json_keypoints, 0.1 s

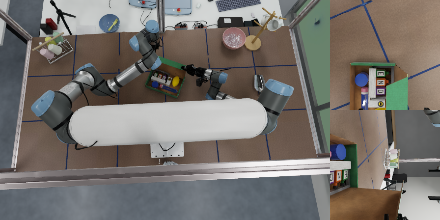R 501 -145 247, 40 89 -21, 12 18 98, 15. L 581 58 333, 0 0 -100, 92 -39 0, 86. Camera -148 13 1628, 24 0 -97, -5 -100 -1
{"right": {"points": [452.9, -251.5, 272.6, 499.2, -147.8, 230.0, 503.3, -141.5, 264.3]}, "left": {"points": [580.6, 57.4, 453.2, 629.1, 37.3, 333.1, 532.0, 78.6, 333.3]}}

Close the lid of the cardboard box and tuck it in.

{"right": {"points": [442.8, -275.5, 283.3, 486.2, -171.1, 238.4, 495.7, -166.1, 277.2]}, "left": {"points": [580.7, 57.5, 453.1, 629.0, 37.4, 333.0, 532.3, 78.4, 333.2]}}
